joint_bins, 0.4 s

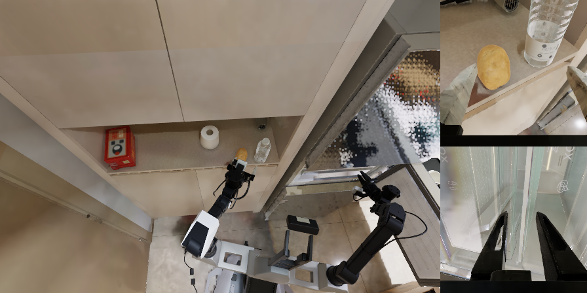R joints -26 129 -61 -56 48 -101, 517 -445 162, 90 37 -22, 20 8 98, 30. L joints -19 72 -49 -15 5 1, 353 217 366, 92 -26 -28, -27 -96 0, 100. Camera -123 249 1311, 50 10 -86, 19 -98 0

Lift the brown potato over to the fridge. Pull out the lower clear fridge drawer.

123 137 118 130 140 123 77 150 129 139 120 105 131 254
